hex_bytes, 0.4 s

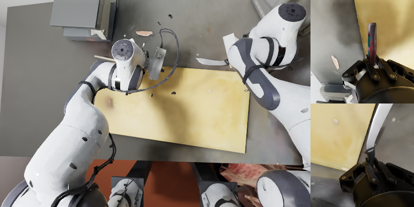R 328 736 274, -1 100 1, -21 -1 98, 24. L -134 729 249, 3 98 17, -28 17 -95, 26. Camera 833, -11 99 6, 99 11 0

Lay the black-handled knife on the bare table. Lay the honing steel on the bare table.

7629718A27FA8178BDFFF6FA5DA8878537DA72BFF4
